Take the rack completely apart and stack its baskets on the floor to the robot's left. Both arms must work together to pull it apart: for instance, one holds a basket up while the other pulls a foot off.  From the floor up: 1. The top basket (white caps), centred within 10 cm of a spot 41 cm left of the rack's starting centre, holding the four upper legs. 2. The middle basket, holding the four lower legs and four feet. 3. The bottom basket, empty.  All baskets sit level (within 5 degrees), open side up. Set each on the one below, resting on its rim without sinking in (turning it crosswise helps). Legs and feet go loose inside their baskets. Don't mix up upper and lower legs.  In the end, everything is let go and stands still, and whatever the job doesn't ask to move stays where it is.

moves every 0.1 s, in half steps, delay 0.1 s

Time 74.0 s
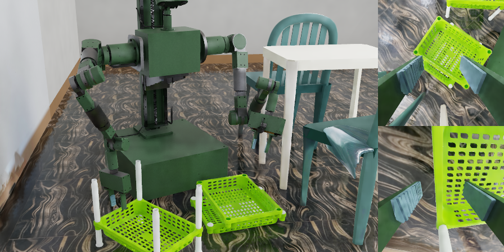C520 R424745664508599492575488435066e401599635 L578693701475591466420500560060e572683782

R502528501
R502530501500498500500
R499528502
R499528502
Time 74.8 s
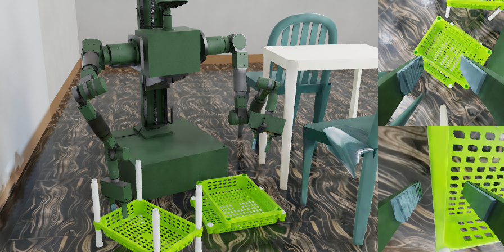C520 R425755665509599492576488437051e402608636 L578693701475591466420500560060e572683782

R500500500500500500460
R500500500500500500468
R500500500500500500481
R500500500500500500482
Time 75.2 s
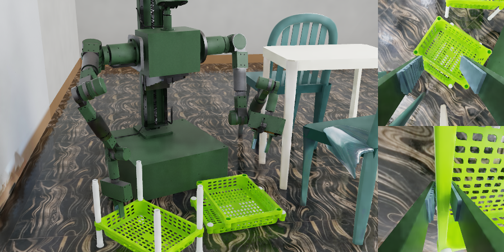C520 R425755665509599492576488437019e402608636 L578693701475591466420500560060e572683782

R500500500500500500482
R500500500500500500482
R500484500
R500468500
R500450500
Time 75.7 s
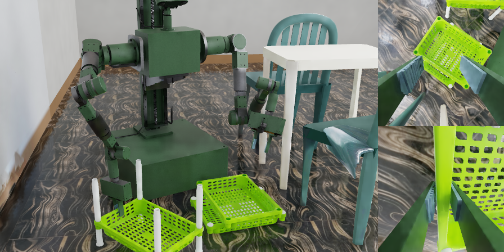C520 R424753666509599492576488436019e402605636 L578693701475591466420500560060e572683782

R501436498
R502422496
R502416496
R501452494
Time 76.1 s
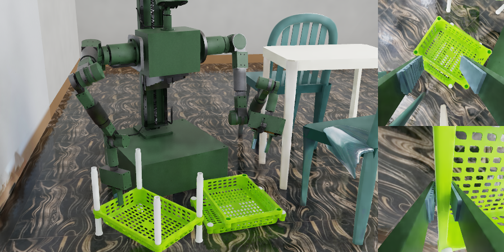C520 R424737666509599492576488436019e401594635 L578693701475591466420500560060e572683782

R501488498
hold
hold
hold
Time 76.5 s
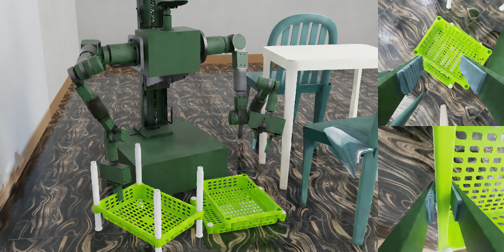C520 R424735666509599492576488436019e401589635 L578693701475591466420500560060e572683782

hold
R502500496e502498501
R508498489499506502490e504498500
R519496478496516503490e504498500
R528494470495524502490e502500501
R533490465493530501490e504500502
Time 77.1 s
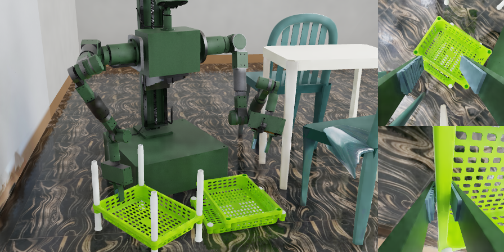C520 R428735661506599489569488429019e401589635 L578693701475591466420500560060e572683782

R539486462494536503490e506500501
R543482462495540504490e506500501
R546478470497544505490e506500501
R548472478501548507490e508500502
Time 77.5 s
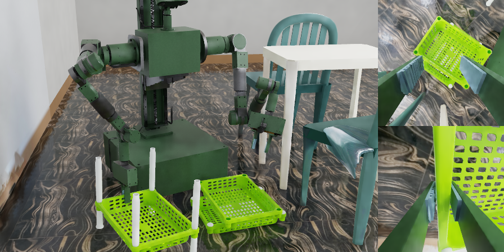C520 R436731654499599484546486412019e402589635 L578693701475591466420500560060e572683782

R552466487504550505490e508498502
R552460501509550505490e508498502
R556454514515550506490e508498502
R565446524519548506490e510498503
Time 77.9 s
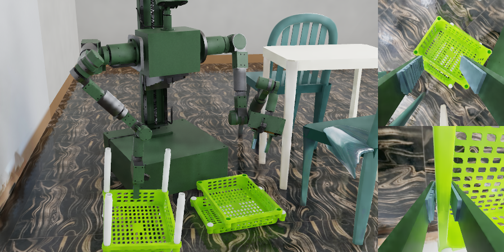C520 R448722654490599493510494401019e404589636 L578693701475591466420500560060e572683782

R568440535522546505490e511498501
R570432547526542503490e510498503
R571426550530540503490e508498502
R572420553533534502490e510498503
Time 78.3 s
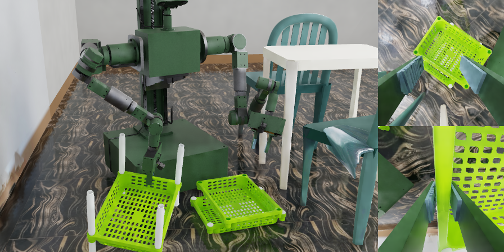C520 R463708663488598516477513404019e406588636 L578693701475591466420500560060e572683782

R571416554531530501490e508498502
R566416550530526500490e508498502
R560418544530520498490e506498501
R551426537527514496490e504498500
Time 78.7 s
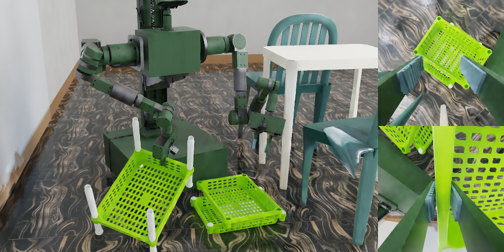C520 R477690673493591541460535415019e407588637 L578693701475591466420500560060e572683782

R541436529522512498490e504498500
R528452520514510499490e504498502
R517472511508506498490e502498501
R507488504e502500501
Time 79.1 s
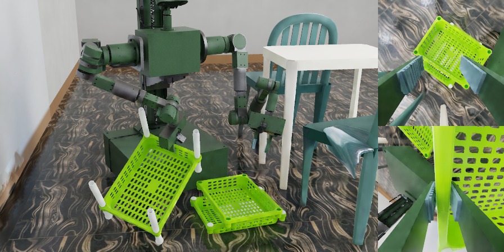C520 R484680678498586551455545422019e408587637 L578693701475591466420500560060e572683782

hold
hold
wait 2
L489496487499502502500e501498494
L459488450493506512500e503490479
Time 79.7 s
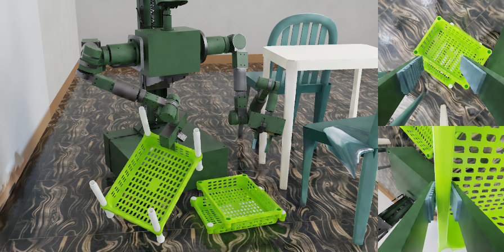C520 R484679678498586551455545423019e408587637 L577693701474590466420499560060e573682780

L419474406485510524500e505480462
L384456378482514533500e508470447
L356438367483514543500e509460434
L338420366486512551500e508452427
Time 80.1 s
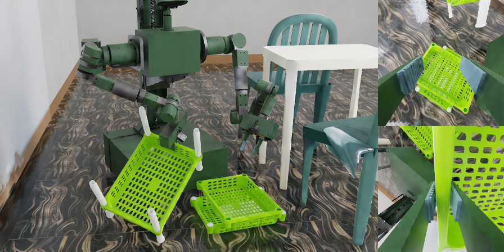C520 R484679678498586551455545423019e408587637 L554685676450576460427488567060e574676771

L339408381491510554500e508448427
L351402394497504555500e508446431
L374412409504500552500e506448439
L400420428506498544500e503452449
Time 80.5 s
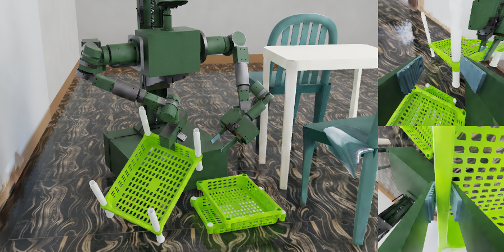C520 R484679678498586551455545423019e408587637 L522666653422548460440461570060e576667758

L431436447507496533500e500462462
L463464468506498519500e501476478
L486488488503500506500e500490491
L497496496
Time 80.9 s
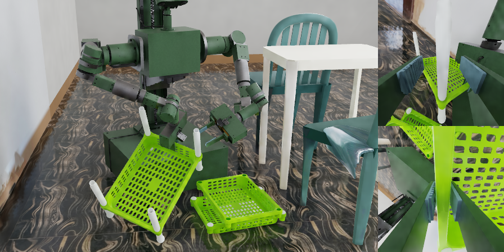C520 R484679678498586551455545423019e408587637 L512657645416537460446450567060e576661752

hold
hold
hold
L490498493497500501485
L484494484497498501485
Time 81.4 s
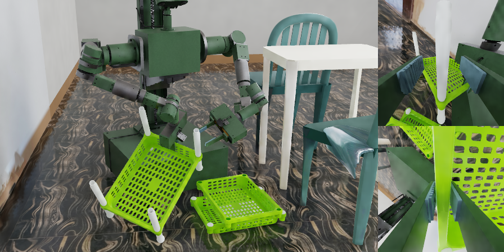C520 R484679678498586551455545423019e408587637 L512657644416536460446449567050e575660751

L480494482497498501494
L484496487
L484494487e510486490
L483494482e514482487
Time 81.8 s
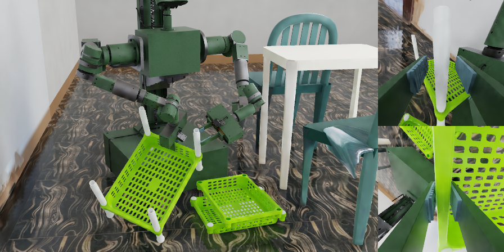C520 R484679678498586551455545423019e408587637 L508656641416535459446450568045e573659749

L481496481497500501500
L485496485
L494498494500500500460
L500498500500500500460e509496500
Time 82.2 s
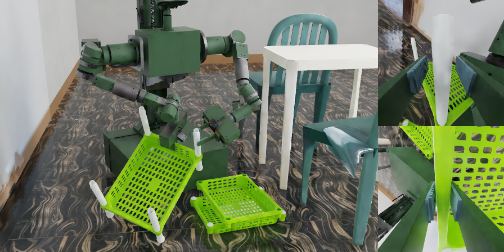C520 R484679678498586551455545423019e408587637 L505655638416534458446451568029e574656747

L500498500500500500471e511498501
L500500500500500500478
L500500500500500500478
L500500500500500500478
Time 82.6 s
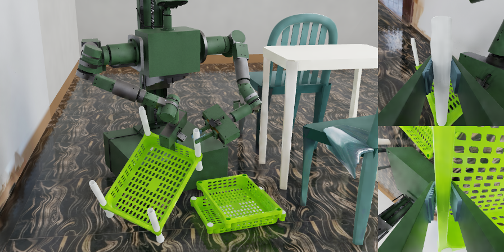C520 R484679678498586551455545423019e408587637 L505655638416535458446451568022e575655746

L510486485511490501490
L520470472522480505490
L518470471517472498490
L514474474509466487490
L515480476502466483490e522492498
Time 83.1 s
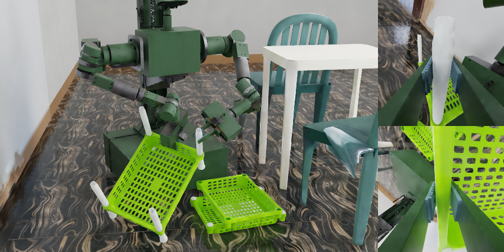C520 R486678676501586551456546423020e408587637 L507653634426545450433448553024e576653745

R496502503 L511480479501466482490e518488496
R496502503 L514480478499466481490
R495502502 L512478477497466480490
R496502503 L511482481497470476478
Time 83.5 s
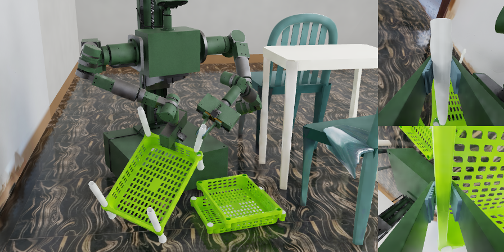C520 R484679677499586551455545423019e408587637 L511647629446552434417457535022e577652744

L508484481497470476478e484472475
L537460507504480484478e522458476
L568440535514492492490
L545460522508496498490
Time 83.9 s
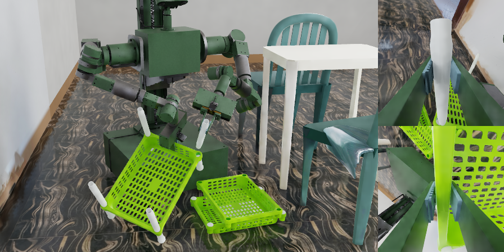C520 R484680678499586551455545423019e408587637 L518639630466561429407469518022e576646740

L511490504
hold
hold
hold
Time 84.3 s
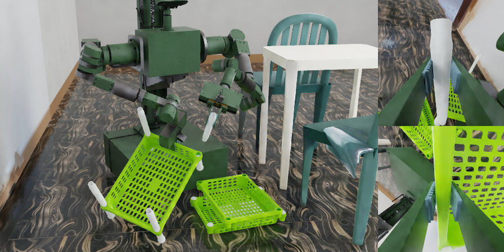C520 R484680678499586551455545423019e408587637 L520637631467561428406469517022e579646740

L508530507507498499490e499510506
L528608529523490496490e493542526
L549696565539482491490e487582554
L559760609554478488490e478608579
L556784653561476488490e469616599
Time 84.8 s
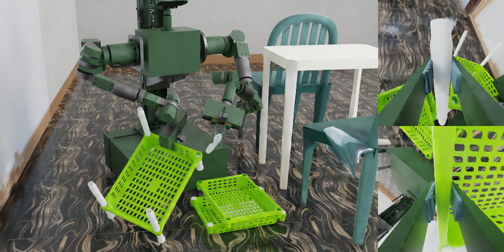C520 R484680678499586551455545423019e408587637 L529674644478580444404472498022e576658750

L547770685562476486490e465610611
L534730694558480486490e461594609
L519672670548486487490e465570593
L507600613530492491490e477540558
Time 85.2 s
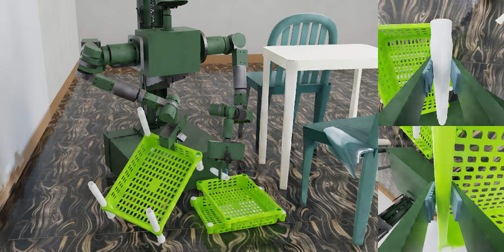C520 R484680678499586551455545423019e408587637 L537724683494598481404489475022e570676768

L501536544511498497490e494516524
L500506509
hold
hold
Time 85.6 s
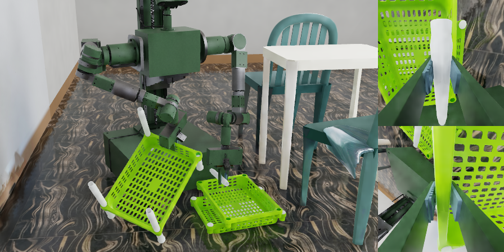C520 R484680678499586551455545423019e408587637 L537728689496599486404492473022e567680774

hold
L501514498500498500490e497500501
L501548498505496498490e489500499
L504586502513494498490e481500494
L504608509516494495490e474498493
L504610518516494495490e474498493
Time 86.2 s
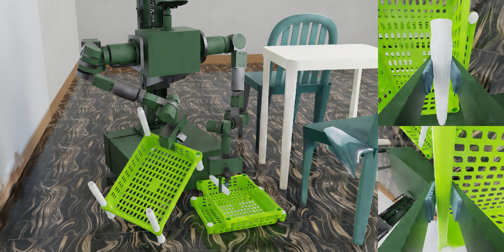C520 R484680678499586551455545423019e408587637 L539744689498600493405496469022e565680773

L503596524515496497490e478498495
L501560519510498499490e486500497
L499522506e494500499
L500504500
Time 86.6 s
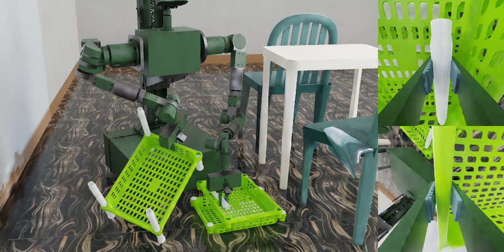C520 R484680678499586551455545423019e408587637 L539758693500600501406500466022e561680773

hold
hold
hold
L500500500500500500520
L500500500500500500520
